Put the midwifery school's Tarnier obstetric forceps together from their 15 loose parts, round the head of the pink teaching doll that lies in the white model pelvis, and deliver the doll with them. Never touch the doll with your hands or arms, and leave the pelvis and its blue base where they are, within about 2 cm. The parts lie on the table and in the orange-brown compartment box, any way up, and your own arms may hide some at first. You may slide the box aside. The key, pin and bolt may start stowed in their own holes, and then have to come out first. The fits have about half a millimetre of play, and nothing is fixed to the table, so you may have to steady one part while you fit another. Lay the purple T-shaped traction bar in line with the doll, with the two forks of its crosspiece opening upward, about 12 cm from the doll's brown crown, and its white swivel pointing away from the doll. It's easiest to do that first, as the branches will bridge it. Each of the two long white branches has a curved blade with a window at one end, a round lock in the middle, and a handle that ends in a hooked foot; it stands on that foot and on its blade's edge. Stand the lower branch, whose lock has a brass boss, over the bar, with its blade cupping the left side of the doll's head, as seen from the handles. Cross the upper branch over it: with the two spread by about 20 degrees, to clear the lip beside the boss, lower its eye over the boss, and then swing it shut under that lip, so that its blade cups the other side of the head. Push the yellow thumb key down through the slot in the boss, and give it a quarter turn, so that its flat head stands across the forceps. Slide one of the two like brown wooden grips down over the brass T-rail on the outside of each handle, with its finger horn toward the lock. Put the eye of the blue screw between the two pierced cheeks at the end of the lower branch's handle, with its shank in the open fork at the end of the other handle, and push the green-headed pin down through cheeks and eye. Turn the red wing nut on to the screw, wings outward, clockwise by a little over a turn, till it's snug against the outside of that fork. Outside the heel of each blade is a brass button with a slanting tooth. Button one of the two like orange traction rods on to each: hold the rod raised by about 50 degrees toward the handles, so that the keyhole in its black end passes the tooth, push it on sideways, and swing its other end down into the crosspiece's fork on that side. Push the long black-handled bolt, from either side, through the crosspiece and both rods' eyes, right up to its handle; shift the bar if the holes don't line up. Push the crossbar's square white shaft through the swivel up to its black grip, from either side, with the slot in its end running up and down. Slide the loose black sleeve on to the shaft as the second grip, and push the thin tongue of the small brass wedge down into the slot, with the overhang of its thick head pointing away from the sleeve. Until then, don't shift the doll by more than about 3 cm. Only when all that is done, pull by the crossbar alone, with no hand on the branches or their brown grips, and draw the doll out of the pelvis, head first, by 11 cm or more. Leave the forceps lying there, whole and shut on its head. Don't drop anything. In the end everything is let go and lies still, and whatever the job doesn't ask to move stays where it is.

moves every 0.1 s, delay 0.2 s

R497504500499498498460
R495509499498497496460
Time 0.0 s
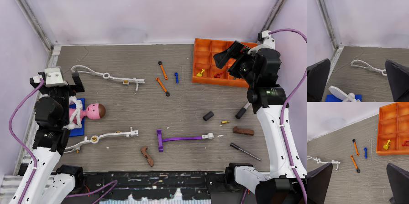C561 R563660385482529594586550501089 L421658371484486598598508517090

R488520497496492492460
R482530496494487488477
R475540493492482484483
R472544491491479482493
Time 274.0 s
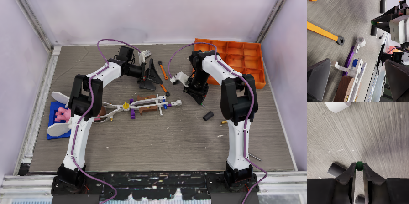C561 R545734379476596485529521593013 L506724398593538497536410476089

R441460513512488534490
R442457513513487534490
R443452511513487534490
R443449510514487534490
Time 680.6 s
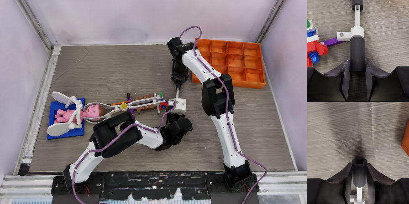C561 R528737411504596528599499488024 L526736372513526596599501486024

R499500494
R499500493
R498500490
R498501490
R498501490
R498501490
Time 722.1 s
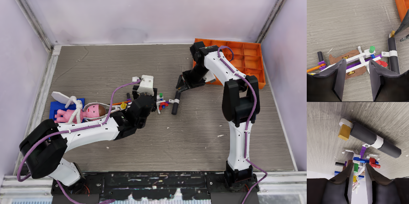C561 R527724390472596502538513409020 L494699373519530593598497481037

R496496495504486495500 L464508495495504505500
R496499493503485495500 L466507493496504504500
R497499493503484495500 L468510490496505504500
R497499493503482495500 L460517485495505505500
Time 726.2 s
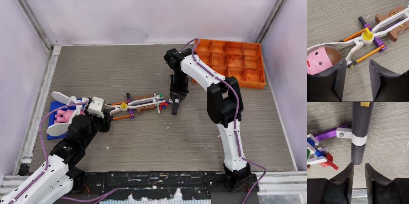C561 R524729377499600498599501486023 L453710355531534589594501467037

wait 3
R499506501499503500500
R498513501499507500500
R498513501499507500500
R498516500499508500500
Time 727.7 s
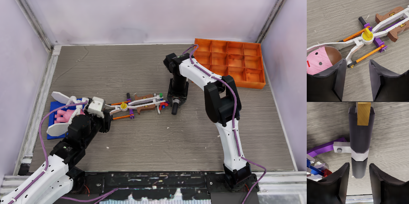C561 R523737377500600496598499480034 L453710355531534589594501467037

R500508500
R499505500
R499503500
R500502500
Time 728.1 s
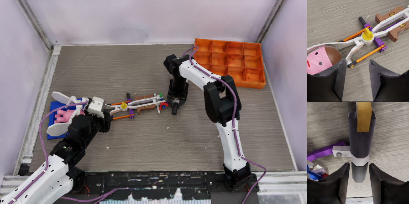C561 R523738377499600497598500480034 L453710355531534589594501467037

R500502499
R500502499
R500502499
hold
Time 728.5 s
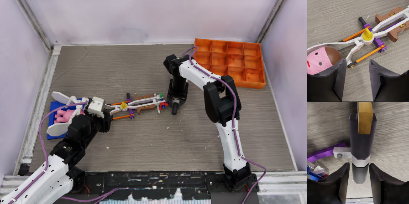C561 R523739378499600497598500479034 L453709355531533589594501467037

R500501500499501500466
R499501499500501500466
R499500500500500500477
R499500500500500500477
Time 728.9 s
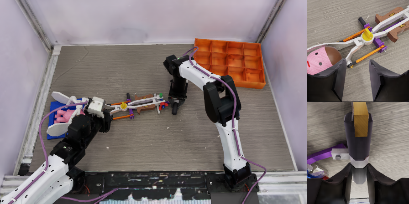C561 R523739377500600497598499478024 L453709355531533589594501467037

R500500500500500500477
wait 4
R504500501500497500490
R507500501500495500490
R511500502500493500490
R512500502500491500490
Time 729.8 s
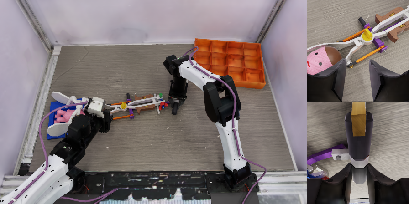C561 R523739377500600497598499478024 L453709355531533589594501467037

R516500503500490500490
R518500503500490500490
R523500504500489499490
R527500504500488498490
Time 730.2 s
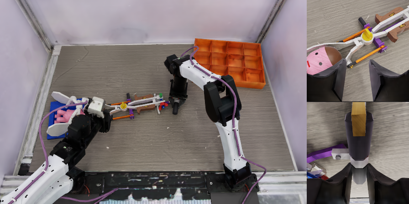C561 R524739378497600497599502485024 L453709355531533589594501467037

R525500503500490497490
R528500504500491495490
R529499503500492495490
R529499503501492494490
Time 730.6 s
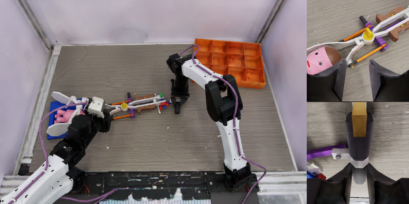C561 R525739379495600496600505494024 L453709355531533589594501467037

R530499503501493494490
R530499503500494494490
R531499503500496494490
R532499502500497493490
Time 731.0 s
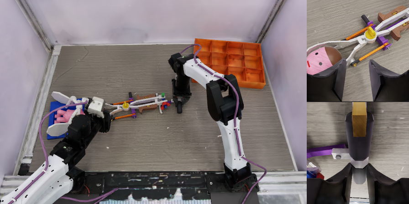C561 R527739379494600496600506501024 L453709355531533589594501467037

R531499502500498493490
R530499501500499492490
R529499501500499492490
R528499501501500492490
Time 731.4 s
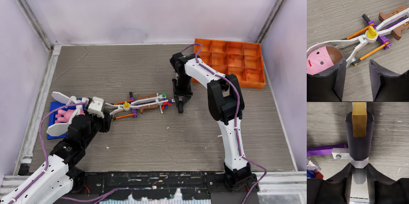C561 R528739380493600496600507503024 L453709355531533589594501467037

R528499501500500492490
R528499501500500492490
R528499501500500492490
R528499501500500492490
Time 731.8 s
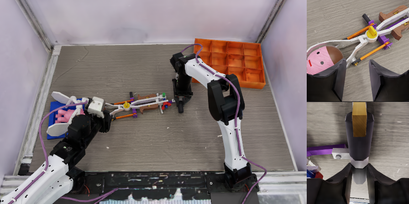C561 R528739380493600496600508504024 L453709355531533589594501467037

R533498501500500492490
R537498501500501492490
R542497502500501492490
R546497502500501491490
R549497502500500491490
R550497502500500491490
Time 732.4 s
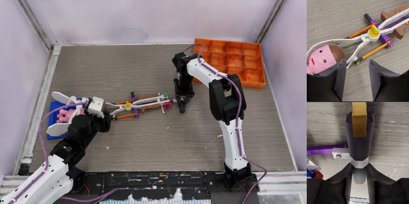C561 R531739380492600496600509503024 L453709355531533589594501467037

R551497503501499491490
R552497503501499491490
R552497503501499491490
R552497504502499490490
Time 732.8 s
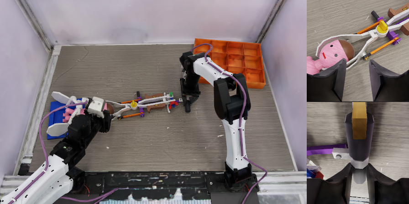C561 R537739380491599495600509502024 L453709355531533589594501467037

R551497504502499490490
R552497504502498490490
R552497505502498490490
R551497504502498490490
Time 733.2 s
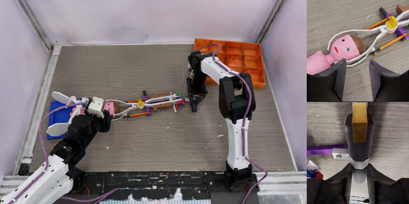C561 R545739381491599494600509501024 L453709355531533589594501467037

R545497504502499490490
R543497503502499490490
R541497503503498490490
R540497503503498490490
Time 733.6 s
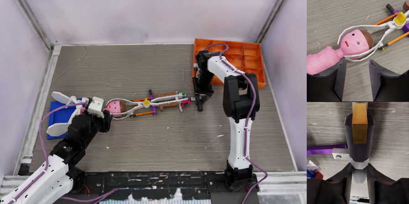C561 R552739382491599494600509501024 L453709355531533589594501467037

R539497502502499490490
R538497503502499490490
R538497503502499490490
R538497503502499490490
